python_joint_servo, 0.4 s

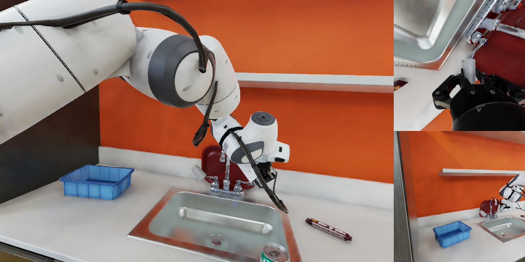R joints -43 53 19 -81 19 169 -2, 763 -403 102, 64 -7 -77, 63 62 47, 39. Camera -88 -352 414, 95 26 -16, 28 -96 5
arm.servo_j([-0.745, 0.925, 0.324, -1.421, 0.326, 2.953, -0.039])
arm.gripper.move(0.039)

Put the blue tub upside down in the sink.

arm.servo_j([-0.751, 0.922, 0.332, -1.430, 0.328, 2.956, -0.047])
arm.gripper.move(0.066)
